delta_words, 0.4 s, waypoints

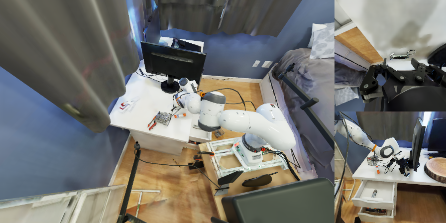R 227 1018 907, 31 84 45, -85 3 52, 86. Camera 1046, 0 84 55, 100 0 0

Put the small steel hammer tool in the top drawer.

R down 17 away 13 tipaway 1 ccw 1 tipleft 1 close 1
